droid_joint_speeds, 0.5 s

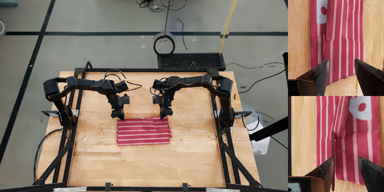R joints -23 116 74 -48 -46 -18, 22 -89 65, -67 27 -69, 72 3 -69, 31. L joints 25 101 53 -35 46 9, 13 139 68, -62 -38 -69, -72 -7 69, 31. Camera -285 10 1033, 41 0 -91, 1 -100 0

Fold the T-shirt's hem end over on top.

[0.04, -0.40, -0.12, -0.10, 0.32, 0.03, 0.60, -0.07, -0.43, -0.02, -0.28, -0.35, -0.02, 0.60]
